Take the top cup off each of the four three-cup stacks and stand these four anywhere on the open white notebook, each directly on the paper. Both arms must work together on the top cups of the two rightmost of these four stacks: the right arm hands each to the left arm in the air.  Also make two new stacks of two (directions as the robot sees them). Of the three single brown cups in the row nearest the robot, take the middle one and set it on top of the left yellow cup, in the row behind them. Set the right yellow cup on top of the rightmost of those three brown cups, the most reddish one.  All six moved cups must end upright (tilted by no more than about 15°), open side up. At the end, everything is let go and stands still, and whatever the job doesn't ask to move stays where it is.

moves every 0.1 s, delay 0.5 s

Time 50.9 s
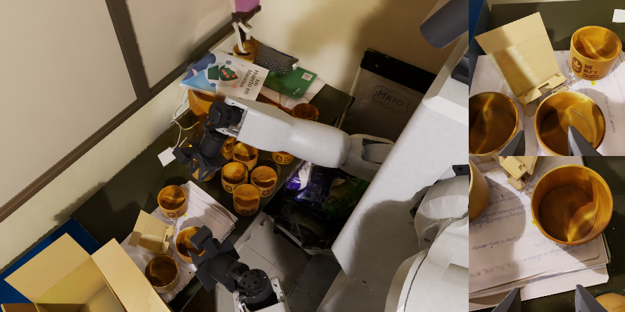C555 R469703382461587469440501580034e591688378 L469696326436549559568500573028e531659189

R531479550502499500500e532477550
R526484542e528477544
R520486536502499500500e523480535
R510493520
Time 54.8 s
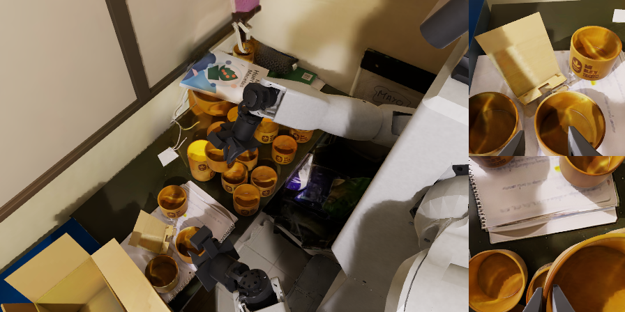C555 R489695383462588472438498578007e611685395 L469696326436549559568500573028e531659189

R488520483e490504455
R491507490
R497502490
R499499498
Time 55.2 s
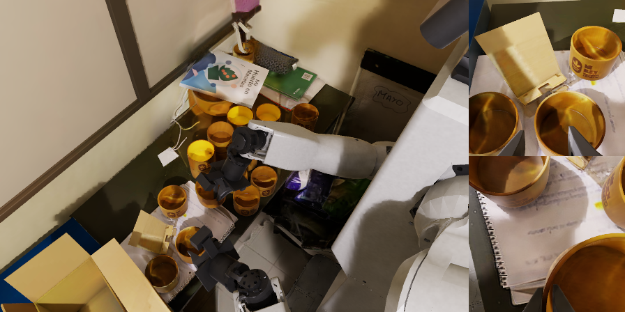C555 R482713364461588471439500579007e607692372 L469696326436549559568500573028e531659189

R499498502
R499498502
R499498502
R499498501
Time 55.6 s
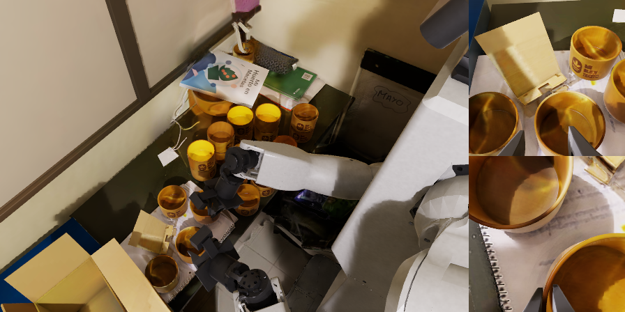C555 R478720358462588471440500580007e604693358 L469696326436549559568500573028e531659189

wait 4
R500506500498500502495
R501512500496500504495
R502513500496501502495e505501477
R505513493e502501477
R502505490498499499523
R500500491498499500523
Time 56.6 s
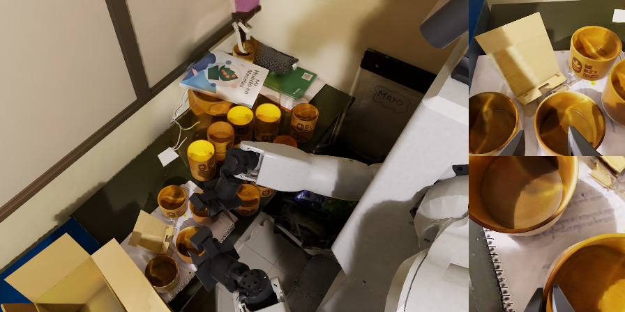C555 R478720358461587471439500580006e604694357 L469696326436549559568500573028e531659189

R500500497499500500519
R500501498
R501501498
hold
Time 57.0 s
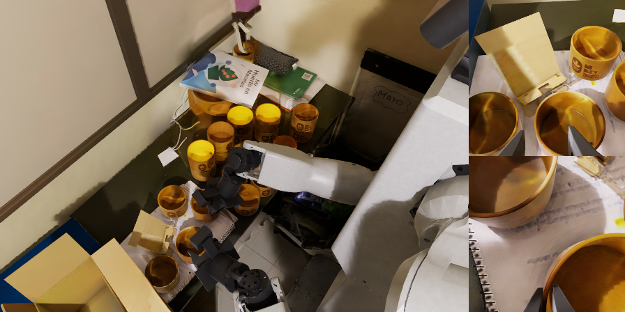C555 R478724360458585469441500581008e605694353 L469696326436549559568500573028e531659189

hold
R506491503
R511481507
R524473517501500500506
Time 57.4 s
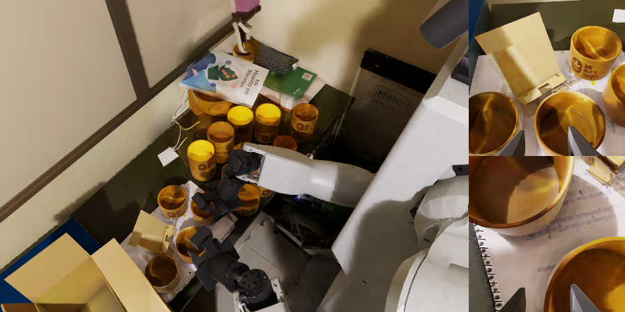C555 R478724358458585468440500580028e605694352 L469696326436549559568500573028e531659189

R535473526502501499506e524501510
R550484536503502498500e538501508
R560497533502503497500
R567504530502501496500
R569505532502501496500
R564502534503502497500
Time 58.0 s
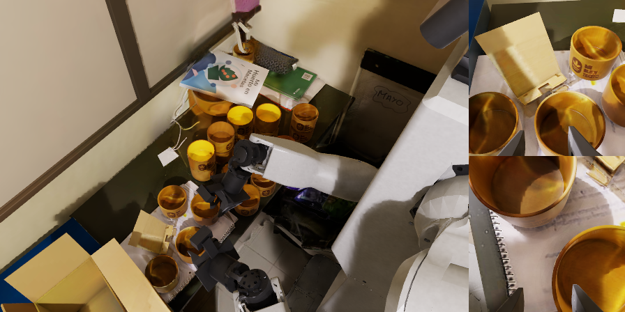C555 R483715361458584467439501580032e609694354 L469696326436549559568500573028e531659189

R561502531502502497500
R547503520501501497500
R534503513
R517502505
